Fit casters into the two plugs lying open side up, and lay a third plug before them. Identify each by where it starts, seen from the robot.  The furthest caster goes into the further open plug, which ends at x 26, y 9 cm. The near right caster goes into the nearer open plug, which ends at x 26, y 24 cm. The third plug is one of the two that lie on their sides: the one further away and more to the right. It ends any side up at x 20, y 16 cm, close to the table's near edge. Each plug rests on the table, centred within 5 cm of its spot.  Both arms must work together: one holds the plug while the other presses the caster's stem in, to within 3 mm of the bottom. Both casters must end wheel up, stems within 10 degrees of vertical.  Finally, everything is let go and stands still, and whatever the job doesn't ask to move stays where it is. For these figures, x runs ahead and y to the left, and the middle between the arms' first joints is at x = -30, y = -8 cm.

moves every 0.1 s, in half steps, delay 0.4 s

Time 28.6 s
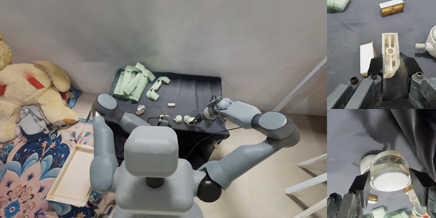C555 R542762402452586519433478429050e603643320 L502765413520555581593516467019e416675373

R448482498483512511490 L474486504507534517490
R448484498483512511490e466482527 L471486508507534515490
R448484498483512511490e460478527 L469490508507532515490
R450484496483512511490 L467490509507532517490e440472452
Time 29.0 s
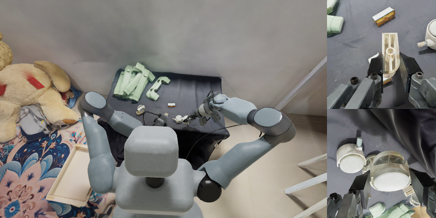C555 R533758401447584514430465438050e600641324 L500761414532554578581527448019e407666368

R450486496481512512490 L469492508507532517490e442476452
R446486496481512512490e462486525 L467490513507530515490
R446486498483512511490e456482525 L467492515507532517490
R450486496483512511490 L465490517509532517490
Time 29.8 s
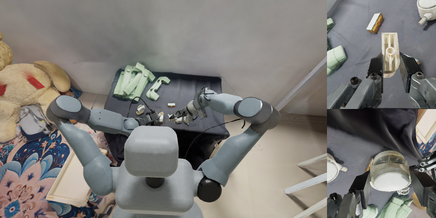C555 R510751399434575503429439465050e586636333 L492758416556557560536549421019e388652350

R450490496481512512490 L467490519507530515490
R446488498481512512490 L467490519509530515490
R444488498483512511490e463496519 L467492519509532517490
R446488500483512511490e465498519 L469492516509532517490
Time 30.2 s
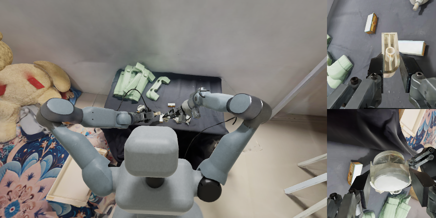C555 R498748399427569501433429480050e579635338 L487757416562561549510556418019e384649344

R448490498483512511490 L469492518509532515490e496500494
R446492502483512511490 L469494516507532515490e494504498
R444492502481512512490 L469492520509532515490
R448500508483510511490e500528526 L473490518509530515490
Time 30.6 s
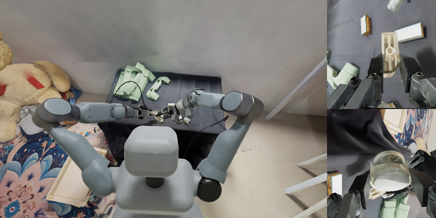C555 R486746398421562499438421496050e573635342 L482756418566566537483560422019e384646341

R459504513487508509490e514538527 L475494516507526513490
R469502514489508509490 L481496512505520510490
R481504517494504506490 L489498509505522512490
R491510517e515528515 L494498504507526513490e499512510
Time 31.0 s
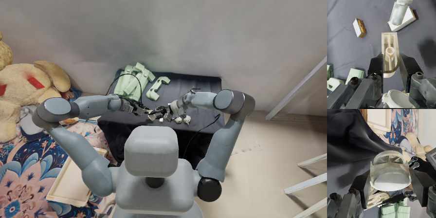C555 R475745399417555499445417512050e569637346 L476755419565572524458561433019e385645342

R495508514e523526510 L496496506507520510490e490518507
R497504514 L496496506502506502490
R499504514 L494498504
R501506516 L490498503
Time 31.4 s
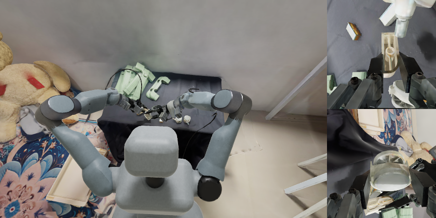C555 R470747402415552498448416518050e571643350 L473755419561577515440558446019e387645343

R499506514e519522507 L490498503e480518496
R499508512e521526506 L488498505e476522496
R501502510 L496498504
R500498506
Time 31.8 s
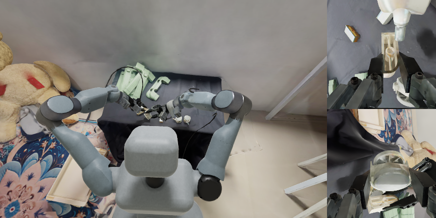C555 R470748404414552499449416518050e573647352 L472754420561578515439559447019e385647344

R500496504
R502496504
hold
hold
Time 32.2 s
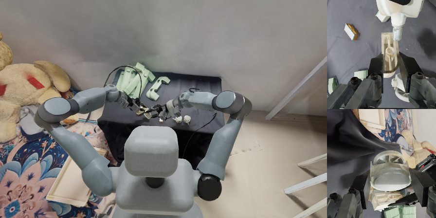C555 R470749405414552498449416518050e574650353 L470754421561578515439558447019e383649343

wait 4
R499506516502496498490
R500512532506490496490
R498514528506492496490
R498510520e507524510
R499508508e515522507
R500506506
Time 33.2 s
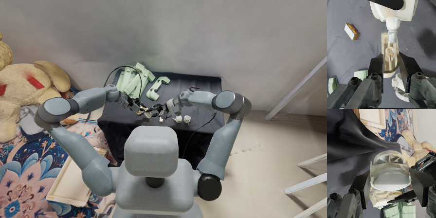C555 R471751409415553496447417514050e574652355 L470754421561578515439558447019e383649343

R502504504
R504506504
R506506504
R510508501e516512499
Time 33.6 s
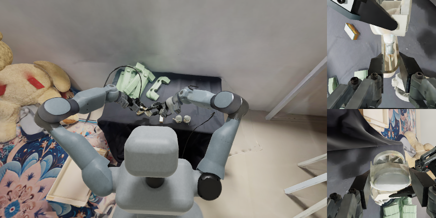C555 R470752411416554496446417513050e574655356 L470754421561578515439558447019e383649343

R506504500496506496490e510500495
R502502500491510493490
R500502502487516485490
R496500502482520479490
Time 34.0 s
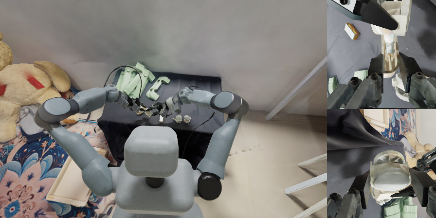C555 R471752411416554496446417514050e574654356 L471754421561578515439559447019e383649343

R496500504482518477490e479468490
R494500504484518479490e493486492
R493502509487516483490
R493504511489514487490
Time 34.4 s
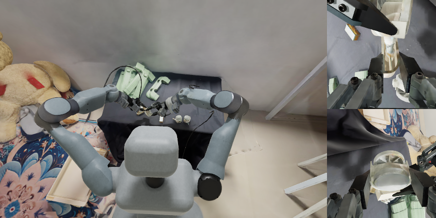C555 R470752411420560499443423529050e572651355 L471754421561578515439559447019e383649343

R497506514493508490490e511518507
R501508516498504494490e531536512
R499506516
R501508516
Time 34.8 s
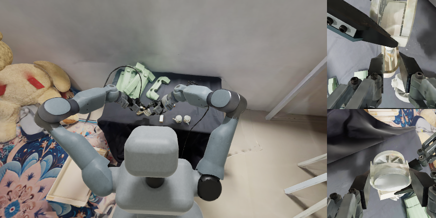C555 R468752412428569501438435544050e569648354 L470754420561578515439558447019e383649343

R503508516502502498490
R505506514e527530506
R505506512e528530504
R505504510 L502498498
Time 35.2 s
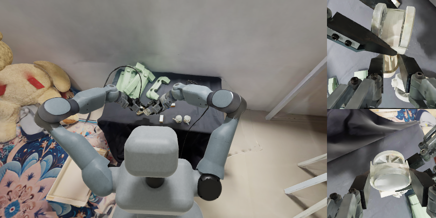C555 R468753414429571501438437546050e572652356 L470754421561578515439559447019e383649343

R507504511
R507504510 L504498498
R507504510 L504498498
R507504510 L504498498
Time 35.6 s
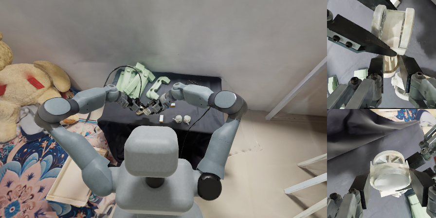C555 R468753415429571501437437546050e574654356 L470754421561578515439558446019e383649343

R507504510 L504498498
R507504510 L504498498
R504500504500502500514 L504498496
R502498498500500500513 L504498496
R500498498500500500511 L502500498
R496496496e520518500 L502500500
R518474497e539514487 Le486516499
R536456497 Le484518499
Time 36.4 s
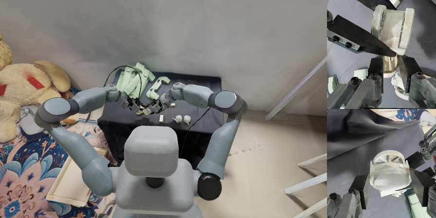C555 R469754415430571501437437546059e575655356 L470754421561578515439558447019e382650343

R542454501492508503500 L479498508490490495490
R540464501482514501500 L453498512481482489490
R547488512480516502487e533520489 L432500523479476490490e463538487
R548502528482518501487e534534497 L427504522477476490490e459546487
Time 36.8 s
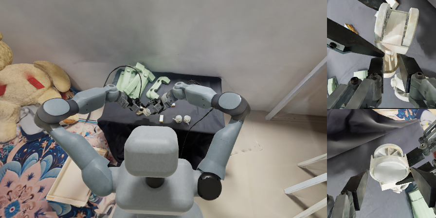C555 R473749415430571502437437546061e580656354 L470754420561578514439558447019e380651342

R545512531480520502490 L434498525477476488490
R541512531480518502500 L434498525477476488490
R545516535480518502500 L430500524479476490490e471542490
R547520536480518502500e515538509 L425504522477474492490e467550487
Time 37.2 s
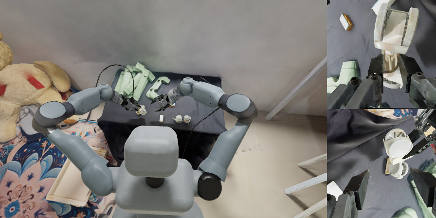C555 R484746419429570500446445564050e586658351 L458754422566575510453551427019e375658341

R545522537480518502500e515542509 L432500523477474488490
R541518537480520504500 L436500525479476488490
R541518537480520504500 L430508524477476490490
R543520537480518502500 L428510524477476492490e486542501
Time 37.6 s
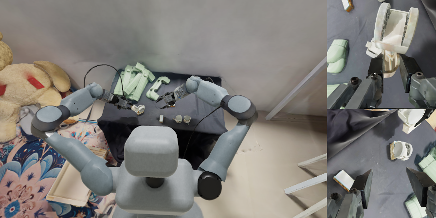C555 R492748424429570499454454576049e588663352 L445754425569571508468541414019e370664339

R543522537480518502500 L428516524477474492490e486546503
R539520537482518501500 L434518523477474488490
R539522535482518501500 L443536518477476490490
R539522535480518502500 L451552518477474492490
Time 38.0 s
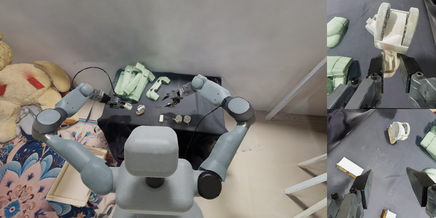C555 R502752432427568499468467589049e589670355 L431755429574566507487525404019e368672340

R537524533482518501500 L471560510475476490490
R533522532484516501500 L485556507479480492490
R522516522488510501500 L492544505486486495490
R516514519486512501500 L496528504494494498490
